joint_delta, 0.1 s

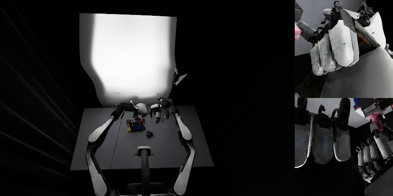R joints -8 -92 128 39 -57 -85, 527 -106 173, -62 48 -62, -78 -40 48, 90, tips 24 135 75, 29 18 84, 25 75 10, 40 75 -2, 55 74 -17. L joints 2 -94 110 -52 52 139, 533 19 186, -49 -10 -86, 34 -94 -8, 18, tips 35 -94 68, 35 -48 71, 16 -73 11, 30 -72 -4, 44 -72 -18. Camera -43 -9 1192, 62 -3 -79, -2 -100 3

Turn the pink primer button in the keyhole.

R500500500500500500505t500500500i500501500m500500500 L499492517490521518482t500500500i500500500r500500500
